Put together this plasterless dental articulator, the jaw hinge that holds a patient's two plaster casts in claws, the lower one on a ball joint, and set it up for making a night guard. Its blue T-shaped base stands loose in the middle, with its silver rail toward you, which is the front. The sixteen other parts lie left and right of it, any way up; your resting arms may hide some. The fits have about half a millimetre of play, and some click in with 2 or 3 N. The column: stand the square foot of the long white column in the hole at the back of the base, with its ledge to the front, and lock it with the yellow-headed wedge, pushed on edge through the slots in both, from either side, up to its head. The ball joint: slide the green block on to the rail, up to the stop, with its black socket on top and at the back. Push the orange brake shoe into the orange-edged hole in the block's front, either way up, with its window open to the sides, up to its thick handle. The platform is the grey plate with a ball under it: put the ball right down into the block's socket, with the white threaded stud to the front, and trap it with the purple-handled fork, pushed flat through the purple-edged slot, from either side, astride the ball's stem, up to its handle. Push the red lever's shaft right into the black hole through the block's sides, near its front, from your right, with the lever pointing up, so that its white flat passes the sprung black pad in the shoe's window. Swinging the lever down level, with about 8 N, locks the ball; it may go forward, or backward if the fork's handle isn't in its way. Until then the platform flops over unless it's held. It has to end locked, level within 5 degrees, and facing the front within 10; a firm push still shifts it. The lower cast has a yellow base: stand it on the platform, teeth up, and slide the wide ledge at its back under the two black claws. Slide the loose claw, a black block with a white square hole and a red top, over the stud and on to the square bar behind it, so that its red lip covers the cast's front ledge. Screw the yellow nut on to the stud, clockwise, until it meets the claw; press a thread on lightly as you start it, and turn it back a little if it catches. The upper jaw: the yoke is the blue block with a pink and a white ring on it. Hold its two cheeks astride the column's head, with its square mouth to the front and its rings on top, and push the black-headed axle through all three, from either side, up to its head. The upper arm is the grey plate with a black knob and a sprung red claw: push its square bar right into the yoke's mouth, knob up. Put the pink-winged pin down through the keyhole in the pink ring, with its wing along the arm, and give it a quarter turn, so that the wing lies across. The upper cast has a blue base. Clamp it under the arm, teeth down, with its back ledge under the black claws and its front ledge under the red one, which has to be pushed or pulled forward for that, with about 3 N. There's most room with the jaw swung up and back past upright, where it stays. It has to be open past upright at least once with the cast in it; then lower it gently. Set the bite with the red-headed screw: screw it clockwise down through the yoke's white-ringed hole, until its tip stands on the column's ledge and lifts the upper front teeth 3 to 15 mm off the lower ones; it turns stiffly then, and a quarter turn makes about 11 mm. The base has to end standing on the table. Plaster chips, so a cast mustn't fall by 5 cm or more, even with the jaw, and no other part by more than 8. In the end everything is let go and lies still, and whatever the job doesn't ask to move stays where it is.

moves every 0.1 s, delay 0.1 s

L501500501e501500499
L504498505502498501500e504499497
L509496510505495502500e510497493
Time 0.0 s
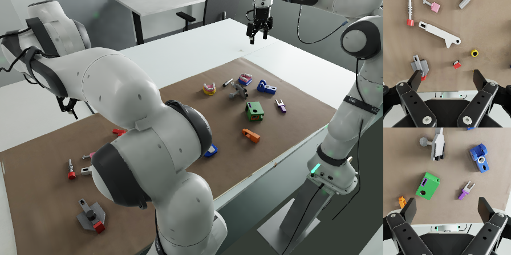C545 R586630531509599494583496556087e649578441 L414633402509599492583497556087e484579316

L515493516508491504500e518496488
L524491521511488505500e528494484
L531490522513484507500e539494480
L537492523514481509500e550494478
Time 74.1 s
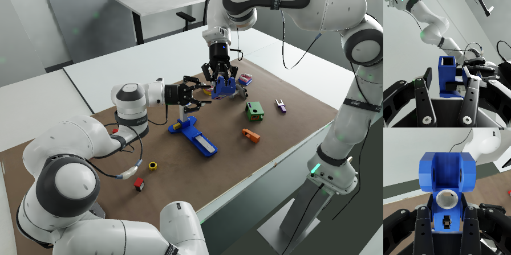C545 R527624421500562422405477481037e639579433 L520629425600501503498438579055e433606307

L515505503
L514504503
L513504503
L513503503
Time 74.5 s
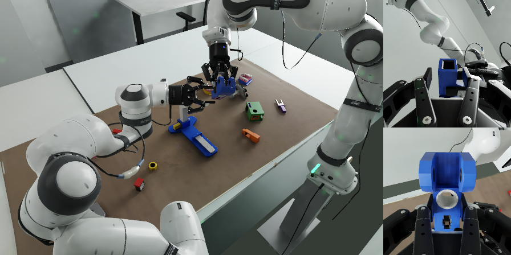C545 R527624421500562422405477481037e639579433 L523629425600500503498439579055e433606309

L514504503
L513504503
L511504503
L508504503
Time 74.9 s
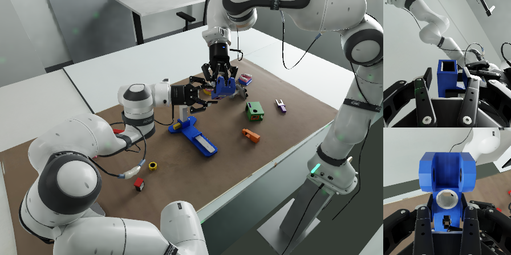C545 R527624421500562422405477481037e638579434 L525629425600500503498439579055e433606309

L507504503
L506504503
L506503502
L504502501
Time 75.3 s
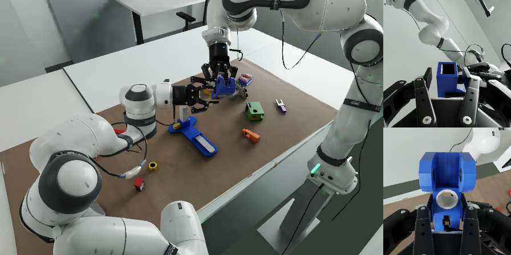C545 R527624421500562422405477481037e638579434 L526630426600500504497439579055e433606309

hold
hold
hold
hold
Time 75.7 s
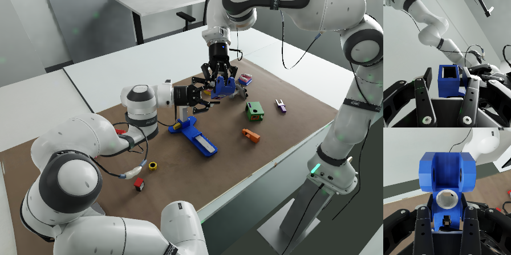C545 R527624421500562422405476481037e638580434 L527630426600500504497438579055e433606310

L499499500501500500460
L499499500501500500460
L499499500500500500460
L499499500500500500463
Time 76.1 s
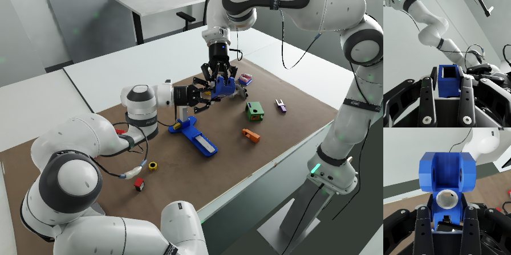C545 R527624421500562422405476481037e638580434 L527630426600500504497438578035e433606310

L500500499500501500468
L500500499500501500468
L500500499500501500468
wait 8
R501500500500499500514
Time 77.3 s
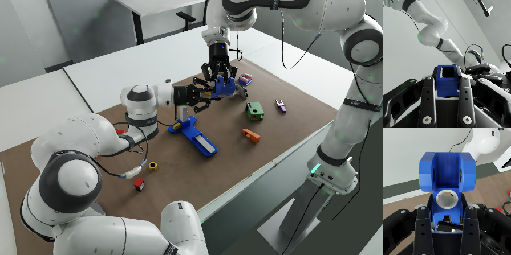C545 R527624421500562422405476481037e638580434 L527630426600500504496438578032e433606310

R501500500500499500512
R501500500500499500512
R501500500500499500508
L498500502
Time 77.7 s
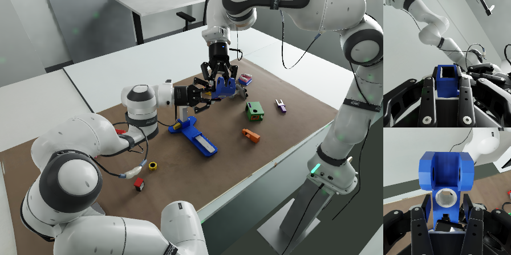C545 R527623421501562422405476481049e638580434 L527630425600500503498438578032e433606310

R501503501 L497499502
R500503501 L497499502
R500503501 L498499502
R500502501 L498499501
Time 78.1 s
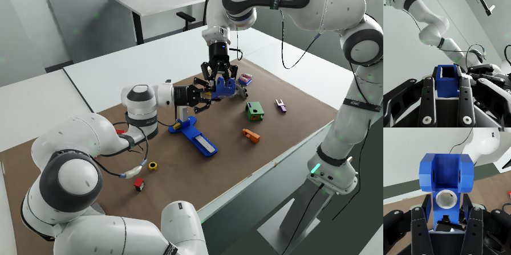C545 R527623421501562422405476480049e638580434 L527630426600500503498438578032e433606310

hold
hold
R500496506
R500491512
R500482524
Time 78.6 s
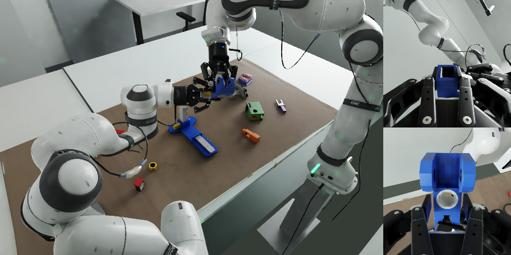C545 R527623421501562421405477480049e638580434 L527630426600500503497438578032e433606310

R499475534
R498481530
R497485530502504495500 L494501500494497499490
R497490527504506490500 L489501501488494498490
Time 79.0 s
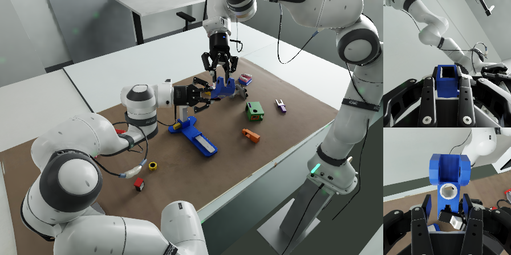C545 R528617429501562421405475480049e636581437 L527630426600500503497438579032e433606310

R498494525507510484500 L487502501482491497490
R499498523510512481500 L489503500478489496490
R499500522511514479500 L494503500477488494490
R499502521512515478500 L497505500476488493490
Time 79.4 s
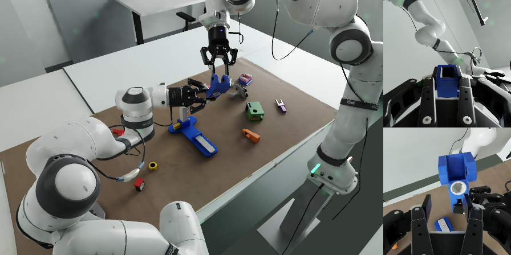C545 R528615435502565424401490488049e632583440 L522630427599499511490452587032e433606306

R499503522513516478500 L499508501475488493490
R499504522513516478500 L500510503475488493490
R499506522513517479500 L500511505475488493490
R499507523513517480500 L500513506475488492490
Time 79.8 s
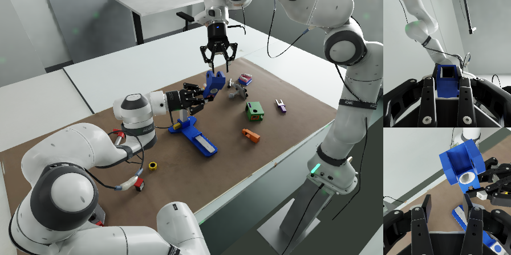C545 R528615441506571430401512504049e629585442 L520631428597495522477474594032e434605301

R499508524514518480500 L500515506475489492490
R499508524514518480500 L500516507475489491490
R499509525515518481500 L500517507475489491490
R499510525515519481500 L500517508475489490490
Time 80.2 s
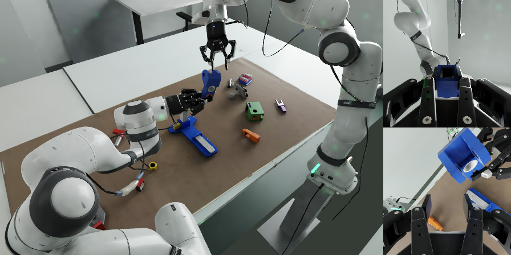C545 R529617448509577437407530523049e626587444 L518634430594493533466499594032e435604298

R499511526515519482500 L500518508476489489490
R500511526515520482500 L499519509476489489490
R500512527515520483500 L499520509476489488490
R500512527515520484500 L499520509476490488490
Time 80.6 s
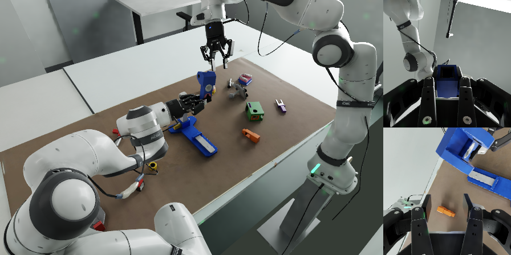C545 R530620455512582445421542544049e623590445 L517637433589491545459525588032e435603296

R500513528516520484500 L498520510477490487490
R501513528516521485500 L498521510478490487490
R501514528516521485500 L498522511478490486490
R502515529516521486500 L498523512478491485490
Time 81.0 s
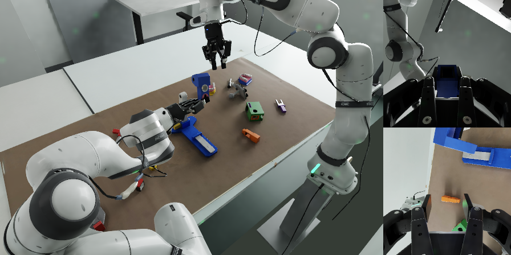C545 R531625463515587453439546564049e620592447 L515641436583490555456549575032e435603297

R502515529517521486500 L499524513479491484490
R502516530517522487500 L498524514479491483490
R501516530517522488484 L498524515480491483490
R500516530518522489484 L498523515481491482490
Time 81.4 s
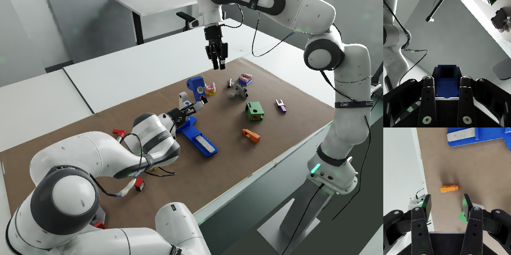C545 R533629471519590461461543581049e618593447 L513647440575489565460570559032e435604299

R499516529517521490485 L497521514482492482490
R499515526516519492500 L496518513484493484490
R499513523514516493500 L496515512487494486490
R499509516511511496500 L496509510491495490490
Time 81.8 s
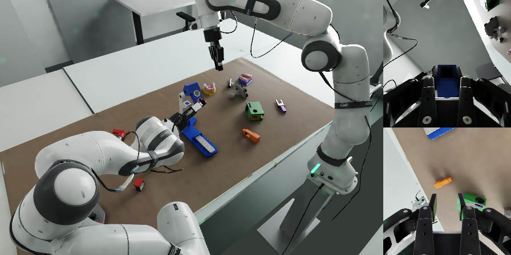C545 R533634478522592468481536591033e617594447 L512652443569489571467583545032e434605302

R500507514509509497500 L497506509495496494490
R500506513509508497500 L497505509497497496490
R501506513509508497500 L497505508497498497490
R501507512509508497500 L497505509498498497490
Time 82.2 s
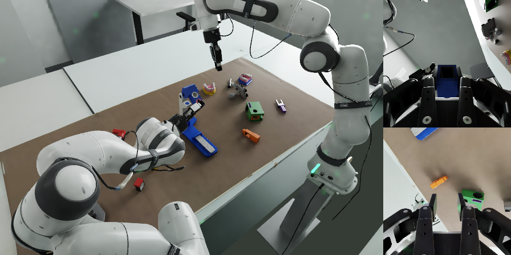C545 R534636482523593473493530595033e616595447 L511655445566489574472588539032e433605304

R500508511509508498500 L498504508498498497490
R501508511508507498500 L499504508498498497490
R501506510508506498500 L499503507498498497490
R502504508507505498500 L500502506499499497490
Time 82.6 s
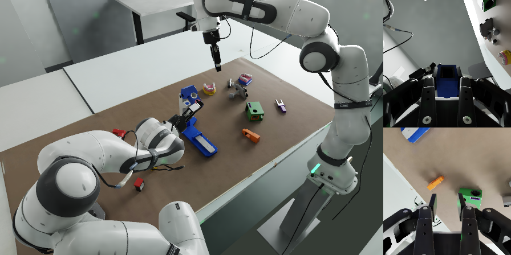C545 R533638485524594475500526597033e616595447 L510657446566489575472589537032e433606306

R502502505506503499500 L500500506499499497490
R501501504505502499500 L500499505
R501500503504502500500 L501498504
R501500503504501500500 L501499503
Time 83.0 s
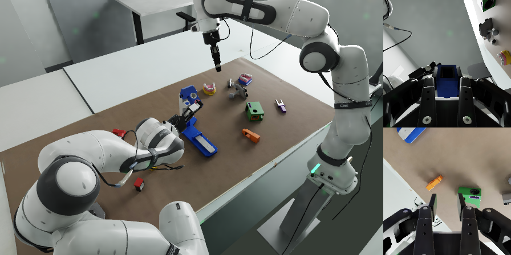C545 R534639486524594476502524597033e616595447 L510657447566489575473589537032e433606306

R501500502504501500500 L501499503
R502499500 L501499503
R503498499 L500499503
R503497499 L500499502
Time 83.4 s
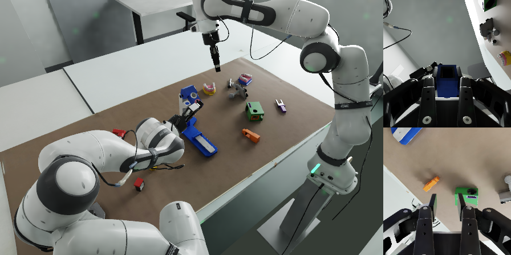C545 R533640487524595479503520598033e616595446 L510657447565489575474590536032e432607307

R503498500
hold
hold
hold
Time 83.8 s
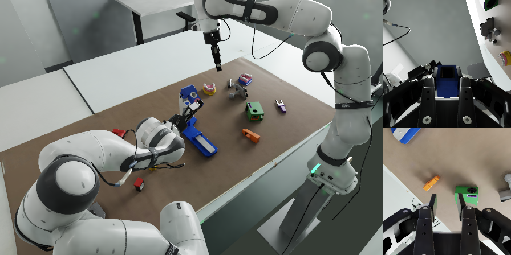C545 R534638486524595480503520598033e617593445 L510657448565488575475590536032e432607307

R499501501
R498501501
R498500501
R500507510504506498500
